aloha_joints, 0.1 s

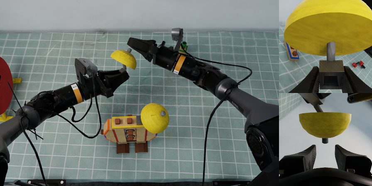R joints 20 105 -62 -54 -56 103, 401 16 271, 43 90 4, -41 17 89, 36. L joints -15 90 -38 61 -56 -74, 328 53 215, 48 -86 -17, -67 -49 56, 22. Camera -7 -3 852, 40 0 -92, 1 -100 0
[-0.262, 1.566, -0.657, 1.073, -0.985, -1.295, 0.22, 0.354, 1.834, -1.079, -0.950, -0.979, 1.797, 0.36]

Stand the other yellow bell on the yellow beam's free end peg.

[-0.264, 1.560, -0.662, 1.056, -0.999, -1.281, 0.00, 0.369, 1.845, -1.068, -0.927, -0.999, 1.766, 0.37]
